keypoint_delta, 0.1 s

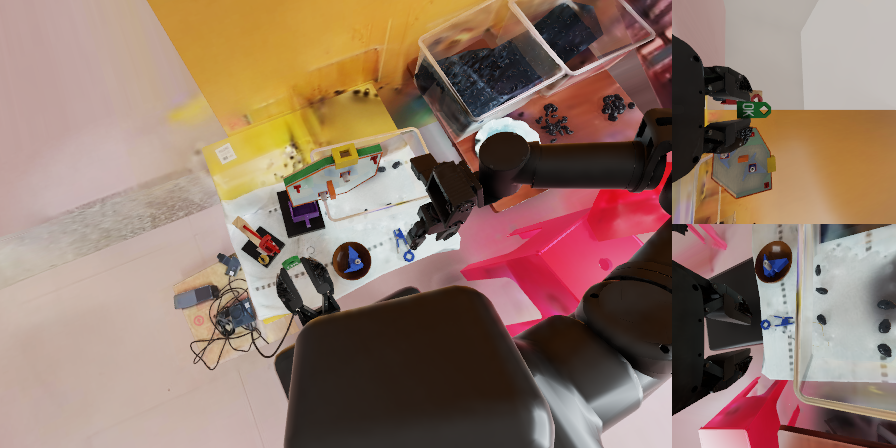R 237 793 176, 7 98 -19, 95 -1 30, 47. L -80 649 90, -44 -42 79, 87 0 49, 33. Camera 900, 1 96 27, 100 -1 0

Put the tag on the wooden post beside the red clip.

R500500500496500499504500502 L495499506471498484529498517
